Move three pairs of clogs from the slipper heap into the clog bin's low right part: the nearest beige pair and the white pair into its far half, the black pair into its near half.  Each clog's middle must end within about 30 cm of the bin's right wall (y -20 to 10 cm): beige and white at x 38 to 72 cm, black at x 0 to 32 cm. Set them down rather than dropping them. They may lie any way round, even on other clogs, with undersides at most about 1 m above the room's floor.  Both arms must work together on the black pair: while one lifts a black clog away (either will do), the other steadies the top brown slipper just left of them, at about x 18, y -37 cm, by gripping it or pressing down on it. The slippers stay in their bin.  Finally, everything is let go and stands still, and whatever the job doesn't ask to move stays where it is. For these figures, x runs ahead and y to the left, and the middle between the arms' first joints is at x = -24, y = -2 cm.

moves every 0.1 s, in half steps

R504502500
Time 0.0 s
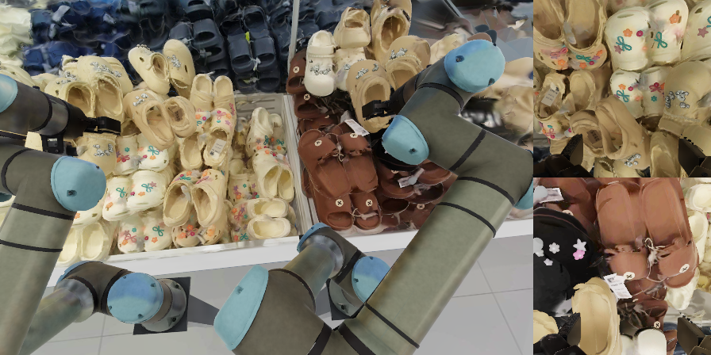C560 R575639374498587549400501494088 L393641363496588548400498495087

R512504503494502498500
R526508506486506493500
R541512511479510487500
R553514515477512483500
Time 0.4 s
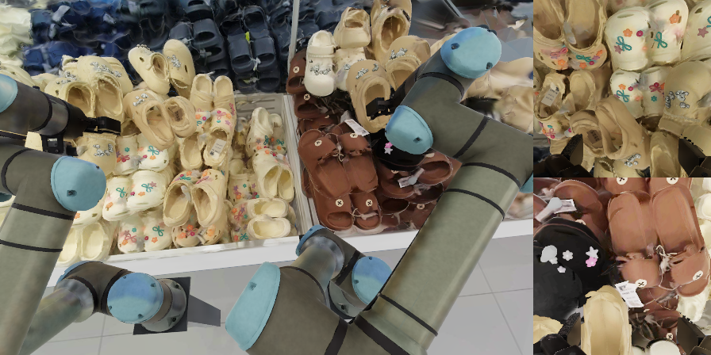C560 R581641375505591540400506498088 L393641363496588548400498495087

R563514522473512478500
R568510530473514474500
R572506542472514468500
R569502554474516462500
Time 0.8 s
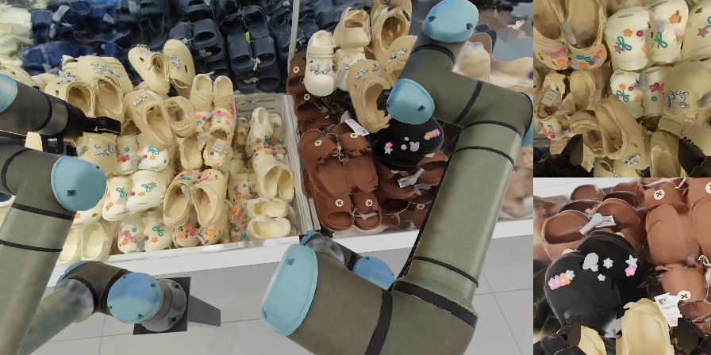C560 R594643381524594523403524504088 L393641363496588548400498495087

R564498566476514459500
R556492575481514457500
R545486583485512455500
R531482590491510453500
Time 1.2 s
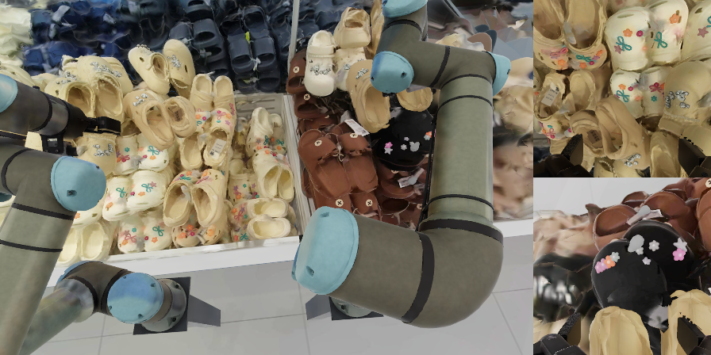C560 R604642395551585508414551508088 L393641363496588548400498495087

R519480591495508456500
R505480588499506458500
R495480580500504462500
R488484569502502468500
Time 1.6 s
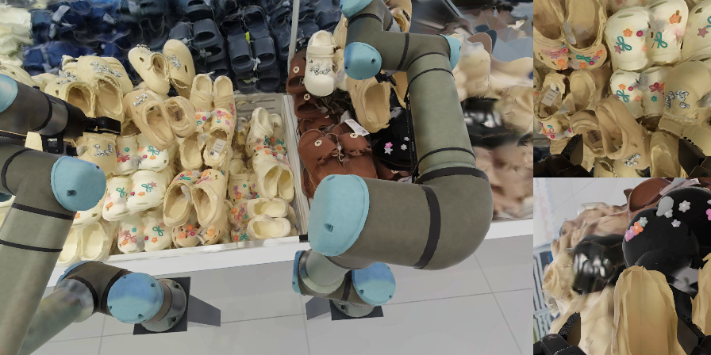C560 R605638411572569505431572510088 L393641363496588548400498495087

R489486553501502478500
R492492534501500486500
R495496514500500494500
R498498504
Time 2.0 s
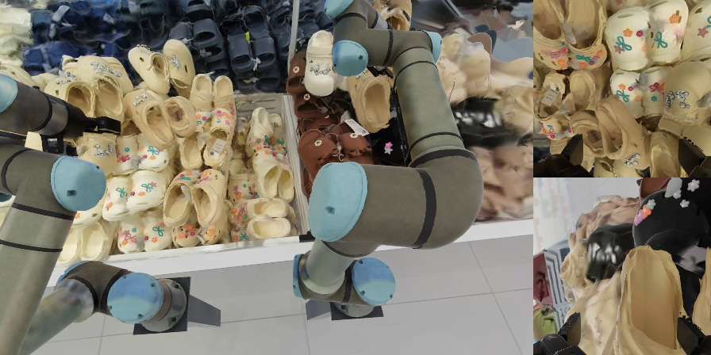C560 R603636416578563505437577510088 L393641363496588548400498495087

hold
hold
hold
hold
R508510502500500500468
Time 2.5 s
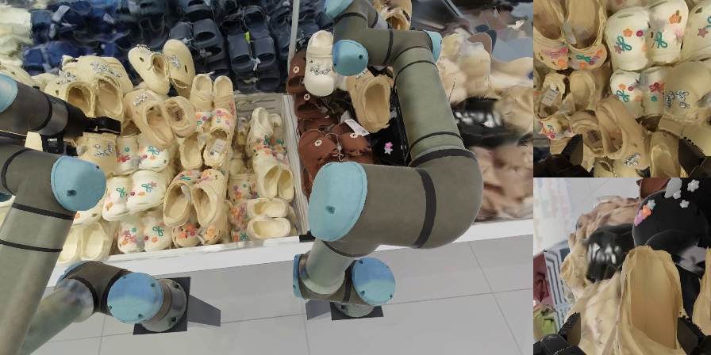C560 R603636417578563505437577511087 L393641363496588548400498495087

R516518503502500500468
R520520501502500500470
R520518501500502500487
R522518499
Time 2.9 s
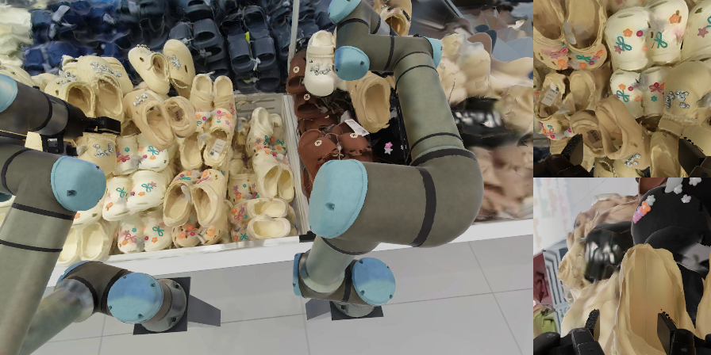C560 R606639417578563505437577511056 L393641363496588548400498495087

R520516501
R522516499
R522518501
R520518499
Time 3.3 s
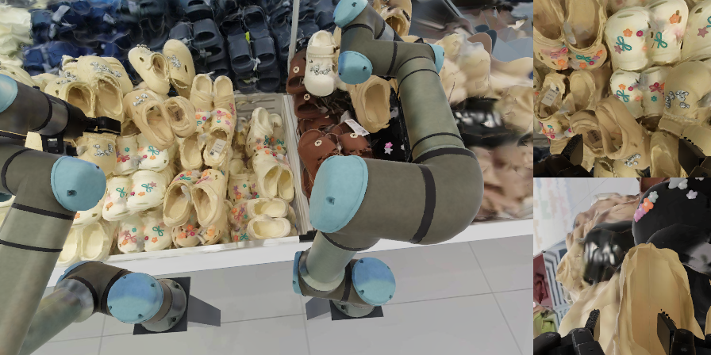C560 R610643417578563505437577512056 L393641363496588548400498495087

R520518501
R522518501
R522516501
R520516501
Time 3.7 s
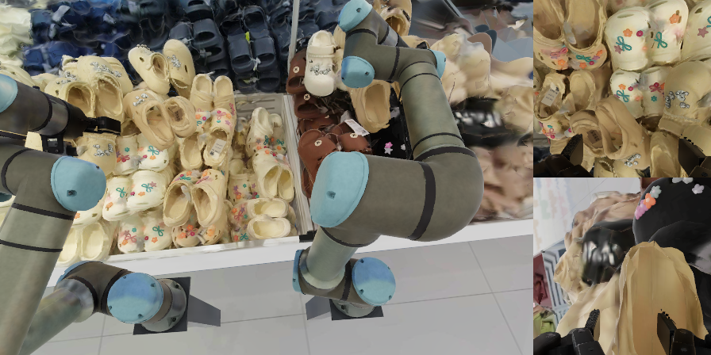C560 R614645418578563505437577512056 L393641363496588548400498495087

R522520499
R520518499
R514512499
R512510499
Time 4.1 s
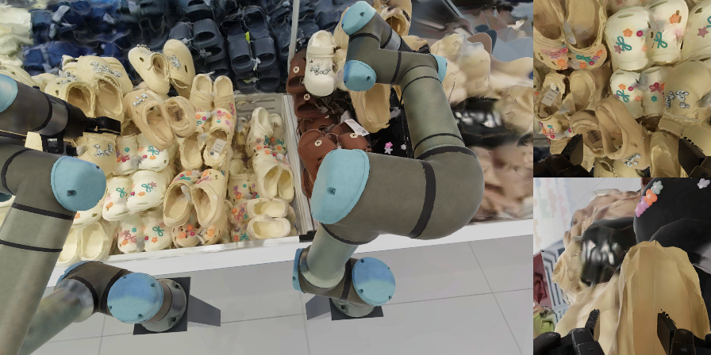C560 R616647418578563505437577512056 L393641363496588548400498495087

R510510499498500500460
R508508498498500500460
R506506496498500500460
R502498492500500500461
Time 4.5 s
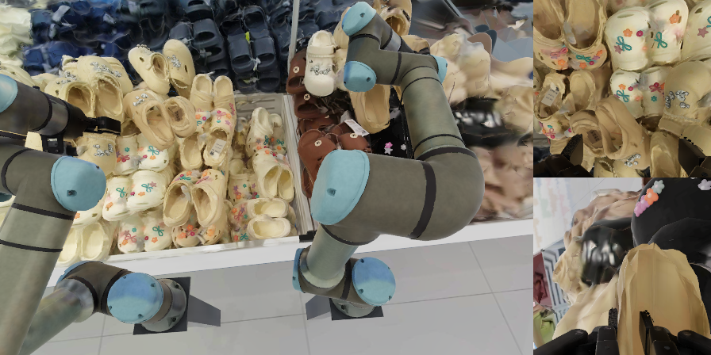C560 R616647418578562505437577511023 L393641363496588548400498495087

R502502494500500502478
R496502494500500502478
R498500498500500500478
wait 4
R498470492
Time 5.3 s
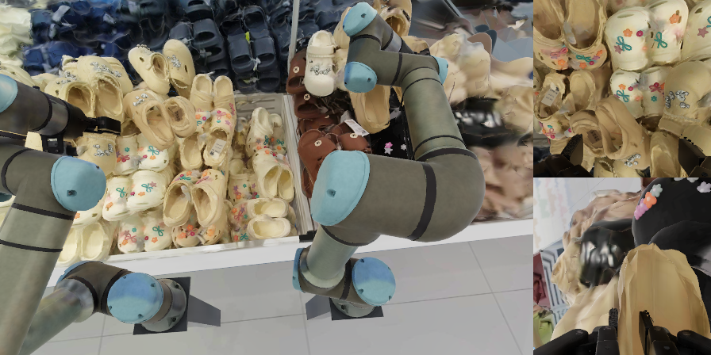C560 R616647417577563505437577511022 L393641363496588548400498495087

R497442488
R469422486502500504490
R443426489504498508490
R412430491505496512490
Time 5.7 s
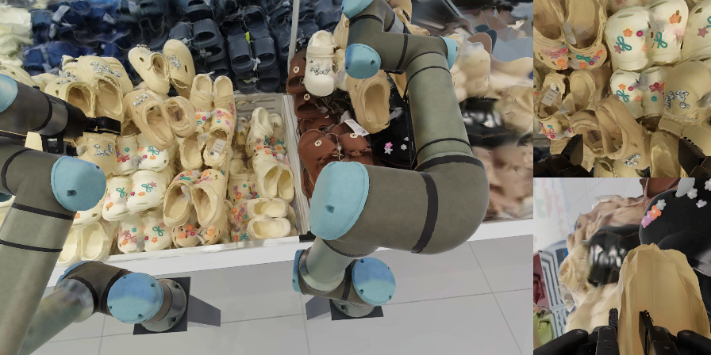C560 R609635414575566506434574511022 L393641363496588548400498495087

R402432490505494514490
R392432491505494514490
R392432491505494514490
R390432491507494514490
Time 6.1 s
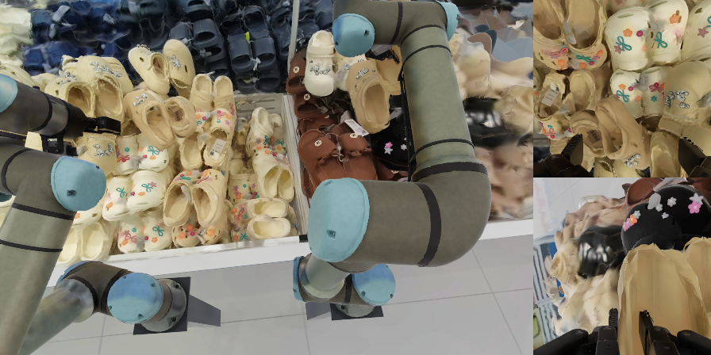C560 R590623412569572511427568510022 L393641363496588548400498495087

R392432491507494516490
R432458494503496510490
R472482500
hold
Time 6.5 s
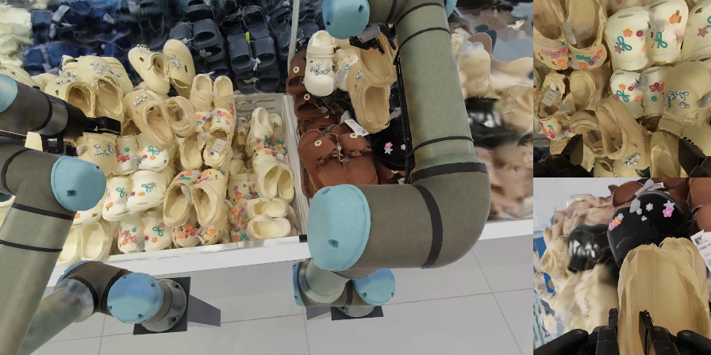C560 R579616411564575514423563510022 L393641363496588548400498495087

hold
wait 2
R477508511502498502490
R416534533501494510490
R326568556503490518490
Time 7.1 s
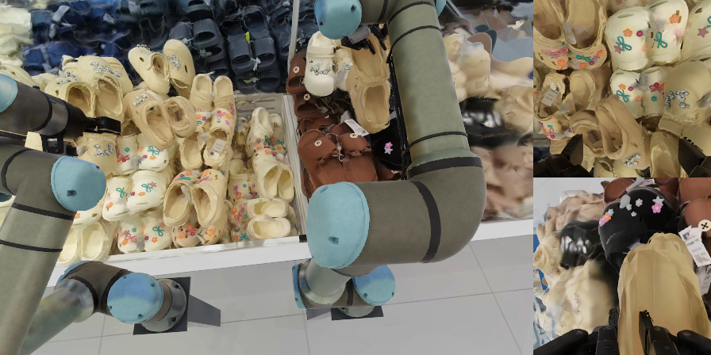C560 R569620415561578516421561509022 L393641363496588548400498495087

R244600561501486524490
R191620539496484526490
R293582516497490518490
R292582489495492516490
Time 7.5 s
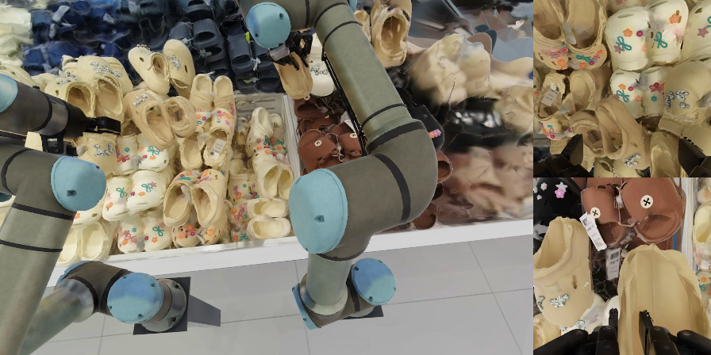C560 R526637422549585519413550501022 L393641363496588548400498495087

R282586467493492516490
R308574468493492512490
R360558465494496508490
R407538472496498506490
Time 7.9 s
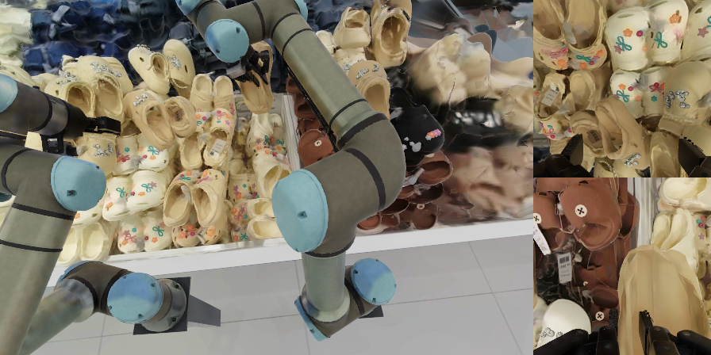C560 R496648417543589518410544497022 L393641363496588548400498495087

R423534475498498506490
R484508493
hold
hold
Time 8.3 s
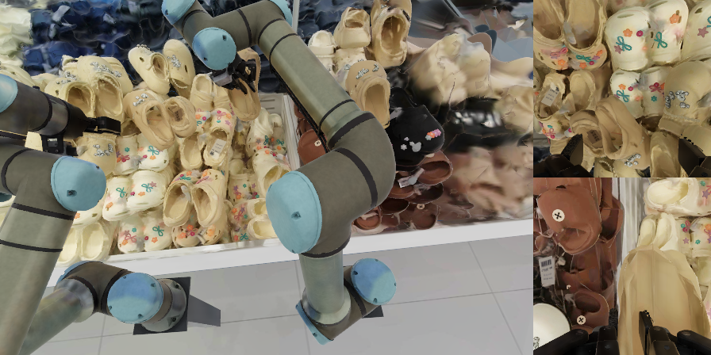C560 R486653414541590517409542496022 L393641363496588548400498495087

hold
hold
hold
hold
R503520510498500500490
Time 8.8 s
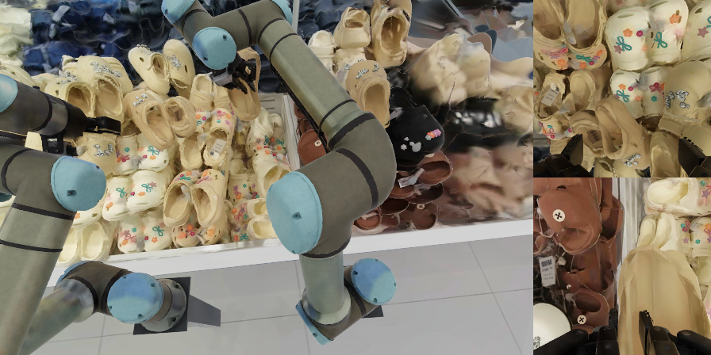C560 R487652414540590517409542496022 L393641363496588548400498495087

R512572537496502500490
R530648568492506502490
R551716587488508503490
R573758587486510505490
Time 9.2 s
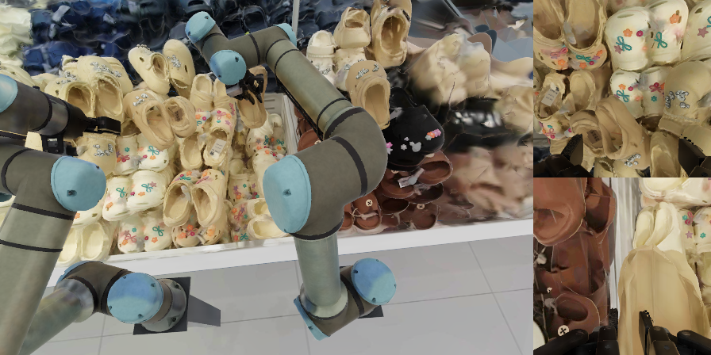C560 R493680426539591512408540497022 L393641363496588548400498495087

R592778570486510505490
R602772542486510505490
R601742516488510505490
R584690499490508505490
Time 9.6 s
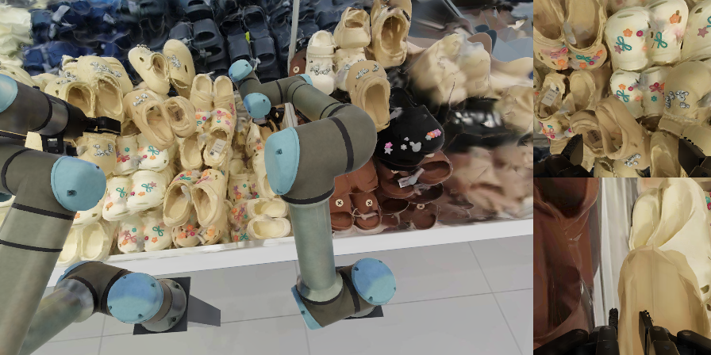C560 R511727433537593502407537500022 L393641363496588548400498495087

R557622493494506504490
R524556495
R506518498
R500506498
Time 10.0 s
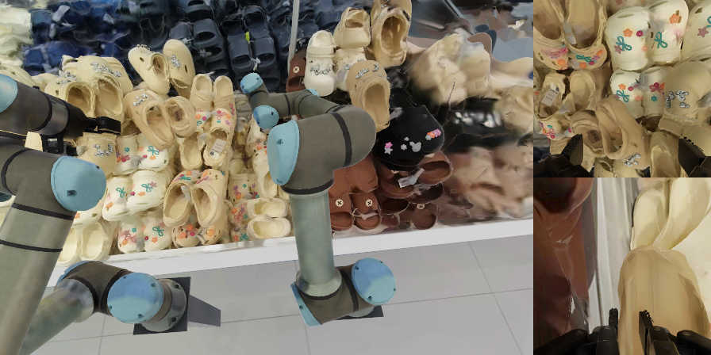C560 R516737433536593500407536501022 L393641363496588548400498495087

R500506498
hold
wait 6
R500502500
R500504500
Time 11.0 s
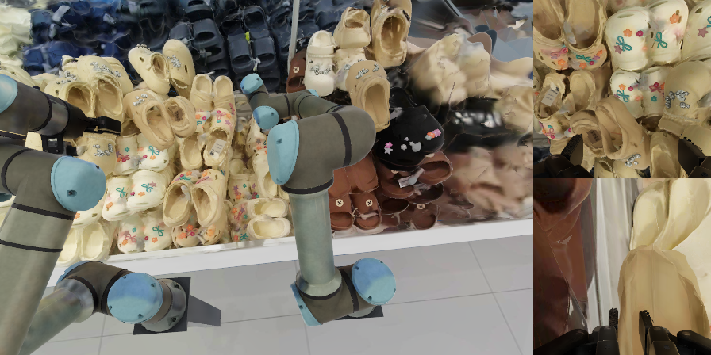C560 R516738433536593499407536501022 L393641363496588548400498495087

R500506500
R500506500
R500504500
R500504500
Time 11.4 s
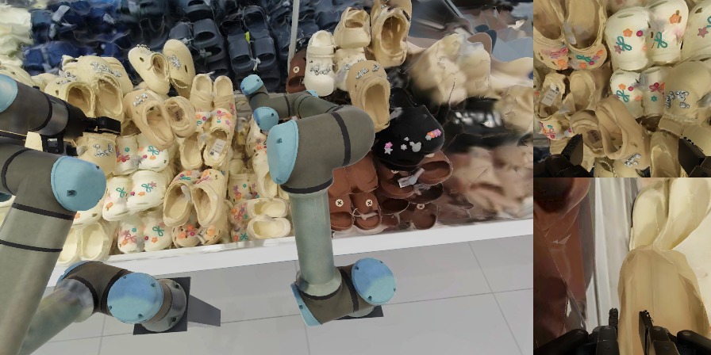C560 R516739433536593499407536501022 L393641363496588548400498495087

R500506500
R500504500
R500504500
hold
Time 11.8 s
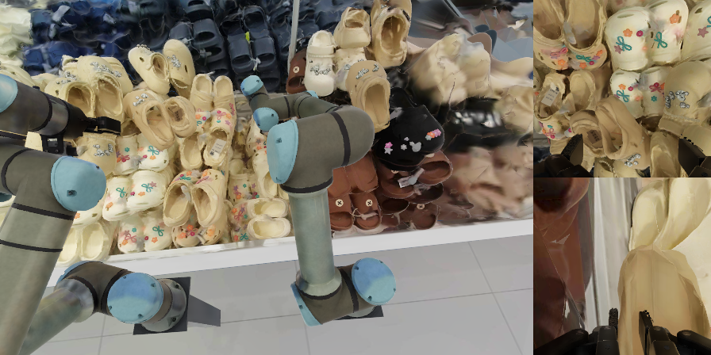C560 R516740433536593499407536501022 L393641363496588548400498495087

R500504500
R500504500
R500504500
R500504500
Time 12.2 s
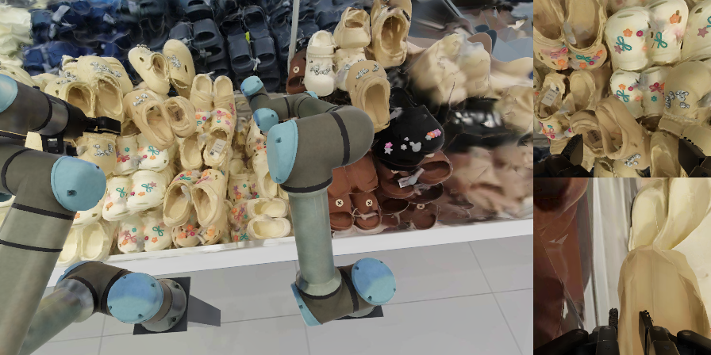C560 R515740433536593499407536501022 L393641363496588548400498495087

R500504500
R500504500
R500504500
R500504500
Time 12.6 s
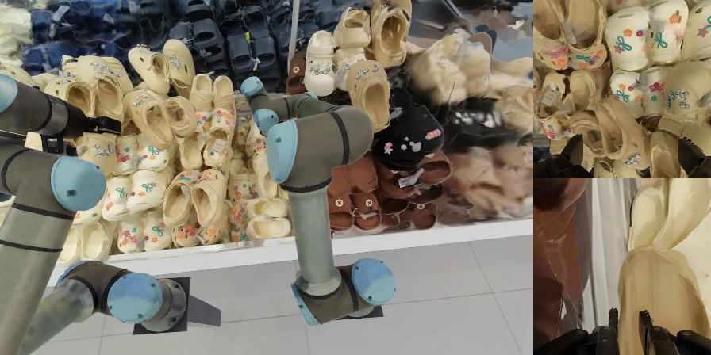C560 R515741433536593499407536501022 L393641363496588548400498495087

R500504500
R500504500
R500504500
R500504500
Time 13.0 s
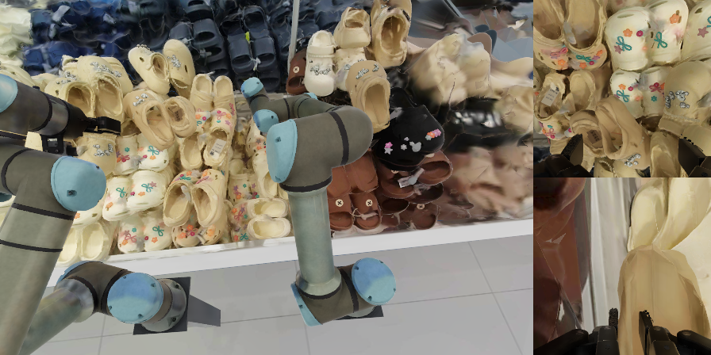C560 R515742433536593499407536501022 L393641363496588548400498495087

R500504500
R500504500
R500504500
R500504500
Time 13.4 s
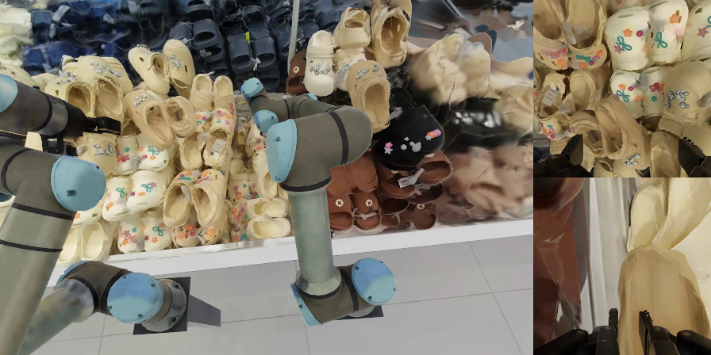C560 R515743433536593499407536501022 L393641363496588548400498495087

R500504500
R500504500
R500504500
hold
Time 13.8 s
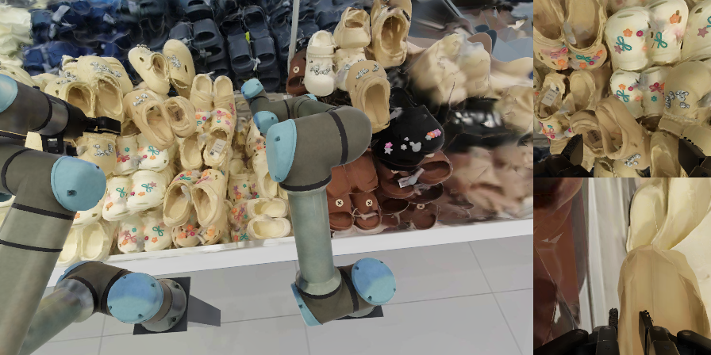C560 R515744433536593499407536501022 L393641363496588548400498495087

R500504500
R500504500
R500506500
R500500500
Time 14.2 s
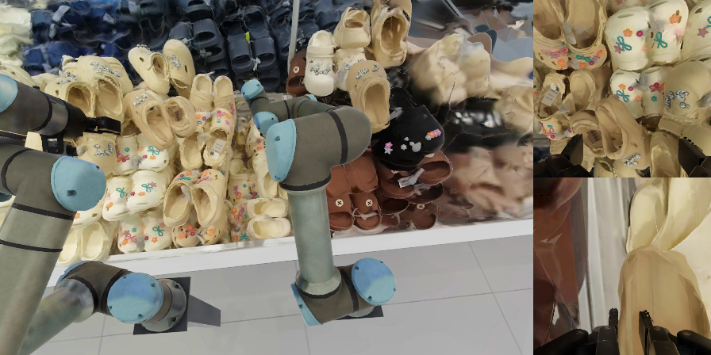C560 R516744432536593499407536501022 L393641363496588548400498495087

hold
hold
hold
R500498500500500500524
R500498500500500500524
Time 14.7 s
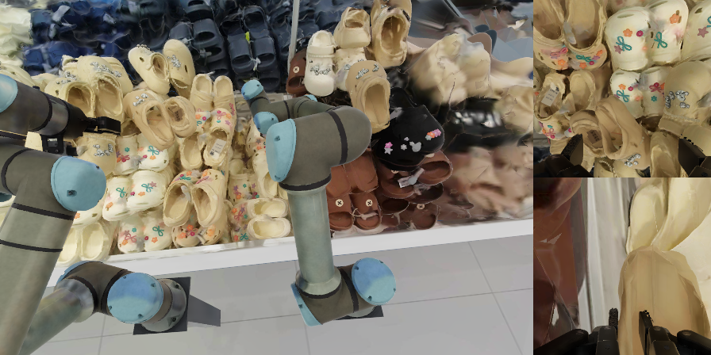C560 R516744432536593499407536501022 L393641363496588548400498495087

R500498500500500500524
R500498500500500500514
hold
hold
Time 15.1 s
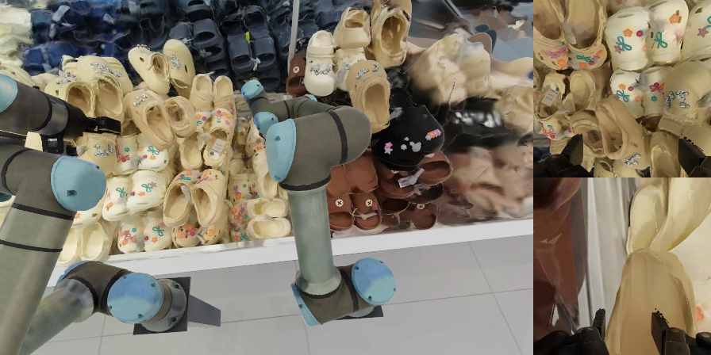C560 R516744432536593499407536501046 L393641363496588548400498495087

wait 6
R490474501
R480446501
R474416498502500500504
R476406493
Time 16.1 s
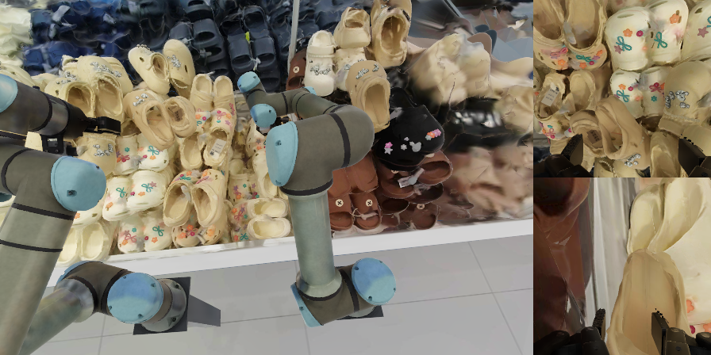C560 R513734432536593499407536501048 L393641363496588548400498495087

R481392489504498500500
R483386487506498500500
R487382487508498502500
R491382487508498502500
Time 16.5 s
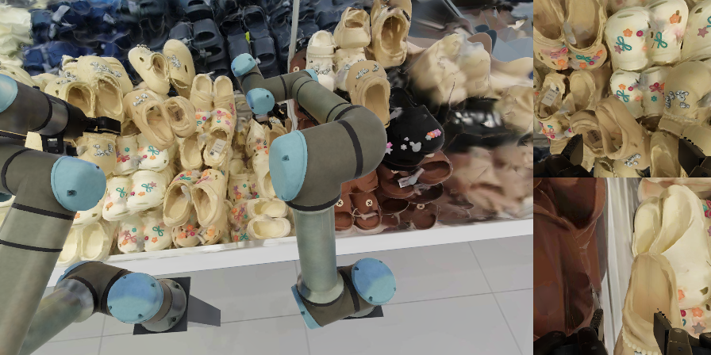C560 R510715430535594503406535501050 L393641363496588548400498495087

R503384486506498502500
R511390485506496500500
R529396486506496500500
R543400487506498500500
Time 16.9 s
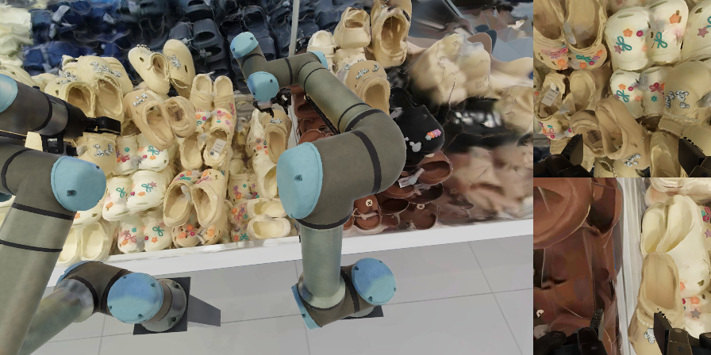C560 R512695428534594507406534501050 L393641363496588548400498495087

R561404488506498500500
R569410486506498500500
R581414485506498500500
R585418485506498500500
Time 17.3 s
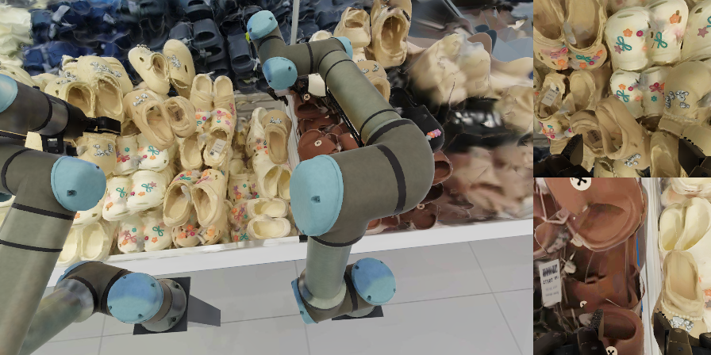C560 R526675425533594512406533501050 L393641363496588548400498495087

R589418485506498500500
R589418485506498500500
R589418485506498502500
R587418485506498502500
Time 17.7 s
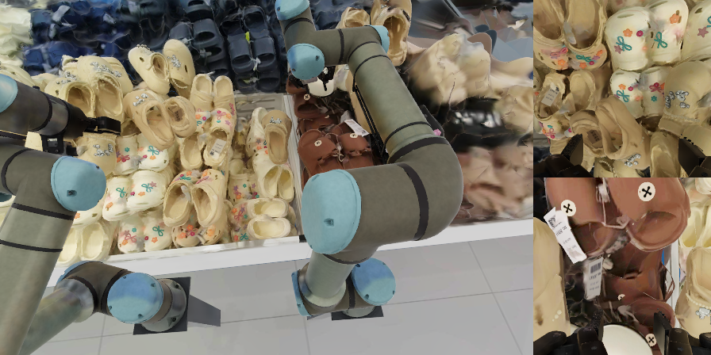C560 R542659422532593516405533501050 L393641363496588548400498495087

R587420485506498500500
R587418485506498500500
R589416485506498500500
R587416485506498502500
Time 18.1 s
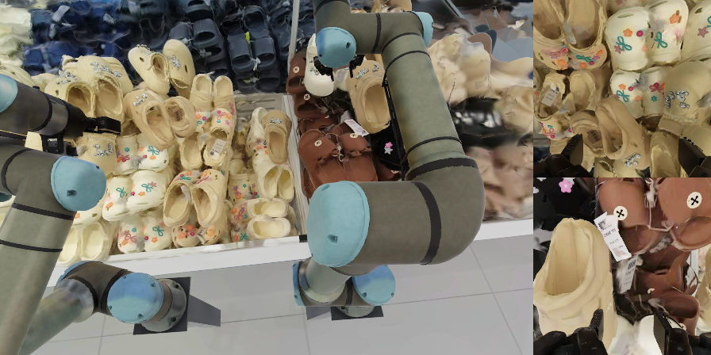C560 R559644420532593520405532501050 L393641363496588548400498495087

R555448491
R522480497
hold
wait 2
R538518500
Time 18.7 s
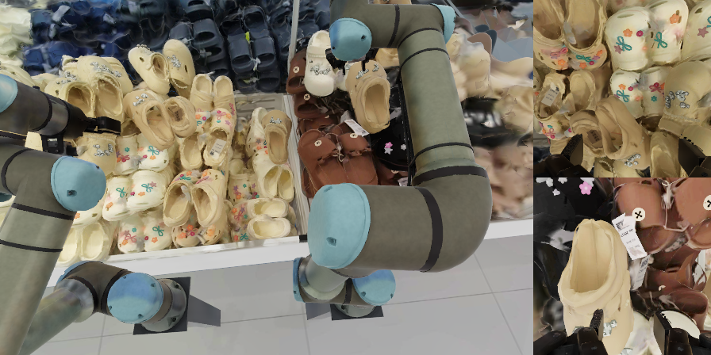C560 R564639419531593522405532501050 L393641363496588548400498495087

R625550492500498504500
R700578474502498506500
R682568465504498506500
R594534476
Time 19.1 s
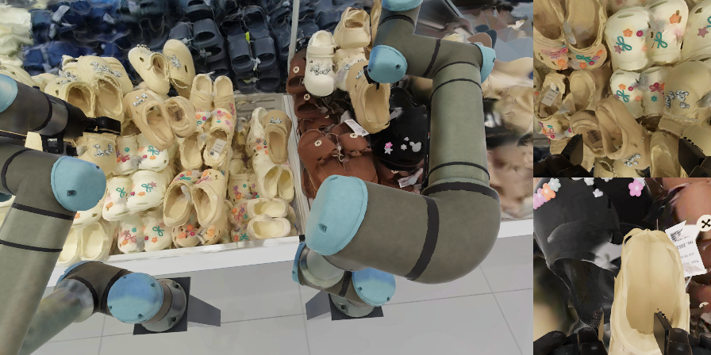C560 R593651415528593523404529501050 L393641363496588548400498495087

R525506491
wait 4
R502510502500502502500
R506522502
R510532505500506504500
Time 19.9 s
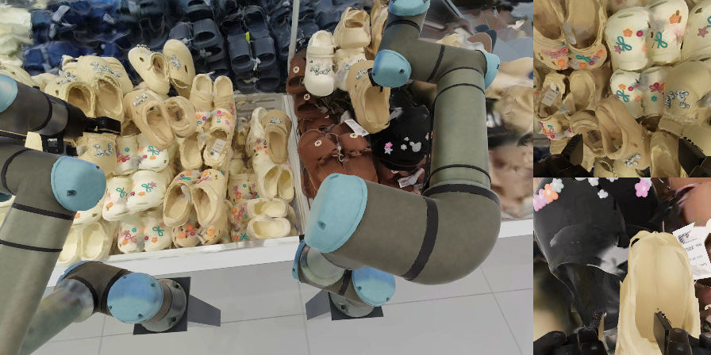C560 R595653415527593523404528501050 L393641363496588548400498495087

R510536505
R510534507
R508530506
R508528506
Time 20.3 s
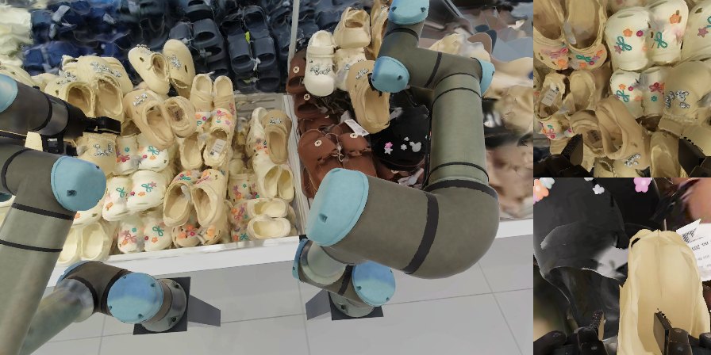C560 R596659416527594523404527503050 L393641363496588548400498495087

R508532506
R508528504
R508528506
R508530506
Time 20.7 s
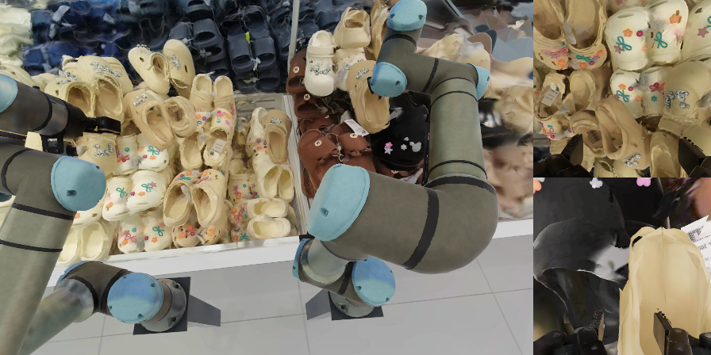C560 R598663417527594523404527503050 L393641363496588548400498495087

R506528506
R506520502
R504514502
R504512502498500502460
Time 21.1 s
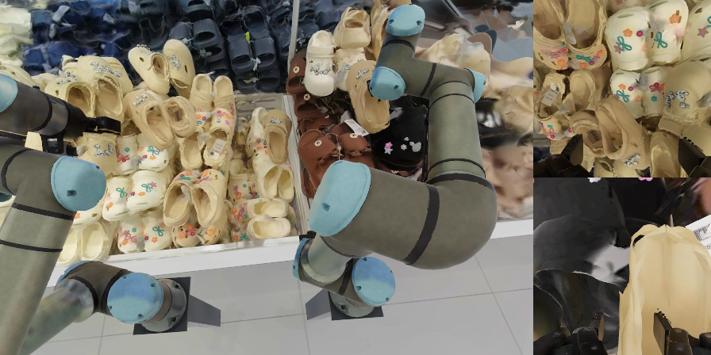C560 R598666418527594523404527503049 L393641363496588548400498495087

R500508502498500502460
R500504500500500502460
R500502500500500500470
R500502500500500500481
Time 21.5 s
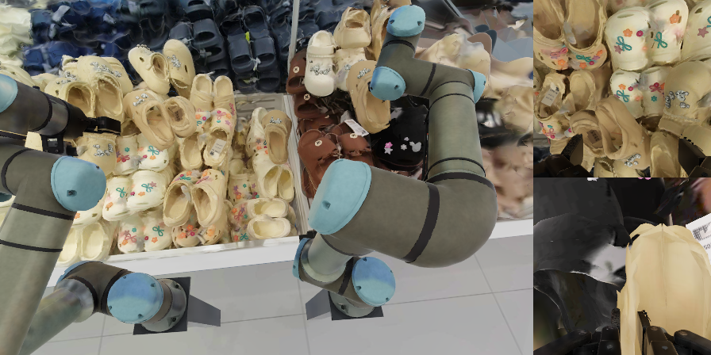C560 R598667418526594522403526503018 L393641363496588548400498495087

R502502498500500500482
R500502500500500500482
hold
hold
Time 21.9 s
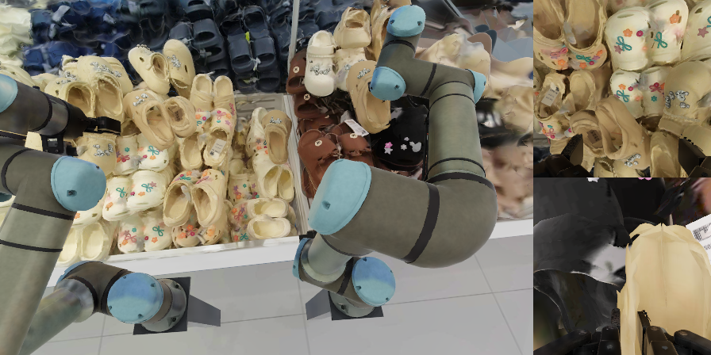C560 R598667418526594522403526503018 L393641363496588548400498495087

hold
hold
R500474498
R500446494
R484424493
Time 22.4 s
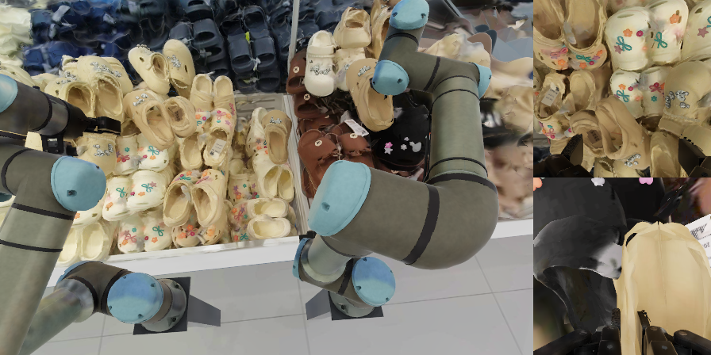C560 R598661417526594522403526503018 L393641363496588548400498495087

R468424492502500498490
R436428492504500498490
R416430491506500498490
R400432490508500498490
